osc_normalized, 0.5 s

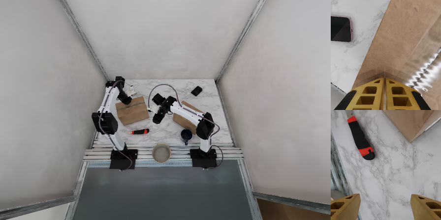R 237 53 162, -1 39 -92, 93 -32 -15, 60. L 369 285 178, 14 -10 -99, -69 -72 -3, 0. Camera -157 1 984, 49 -1 -87, -1 -100 1

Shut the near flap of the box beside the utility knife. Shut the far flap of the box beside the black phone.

[-0.123, 0.291, -0.192, -0.081, -0.050, 0.220, -0.25, 0.000, 0.001, -0.042, 0.002, -0.004, -0.003, 1.00]
